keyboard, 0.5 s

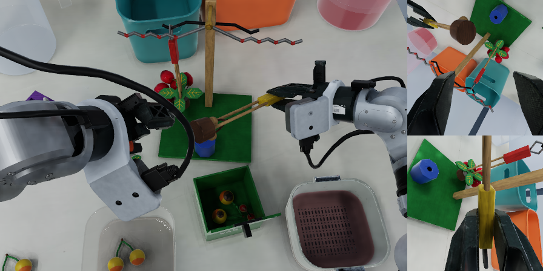R 111 478 312, -76 49 43, -15 -77 62, 12. L -64 369 198, 36 80 48, -83 51 -22, 54. Camera 682, 0 89 45, 100 0 0

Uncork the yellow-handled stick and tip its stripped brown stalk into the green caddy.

R> a26 f27 s19 k11 q1 j16 x12 L> d16 s9 k5 q1 l3
